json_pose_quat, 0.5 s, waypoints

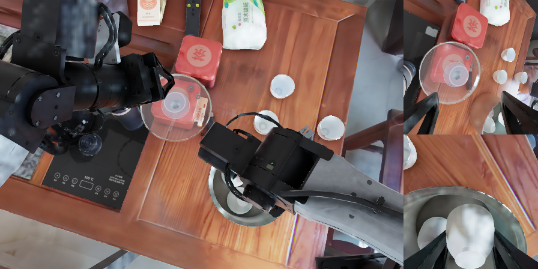R 201 -95 103, 3 -22 -97, -82 -56 11, 47. L 366 111 208, 35 -45 -82, -1 -88 48, 71. Camera 173 38 630, 24 -2 -97, -6 -100 1
{"right": {"position": [0.201, -0.095, 0.103], "rotation": [0.092, 0.882, -0.458, 0.063], "gripper": 0.047}, "left": {"position": [0.366, 0.111, 0.208], "rotation": [0.243, 0.953, 0.042, 0.175], "gripper": 0.071}}

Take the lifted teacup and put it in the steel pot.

{"right": {"position": [0.204, -0.093, 0.072], "rotation": [0.086, 0.881, -0.462, 0.060], "gripper": 0.041}, "left": {"position": [0.366, 0.110, 0.208], "rotation": [0.244, 0.953, 0.042, 0.175], "gripper": 0.072}}
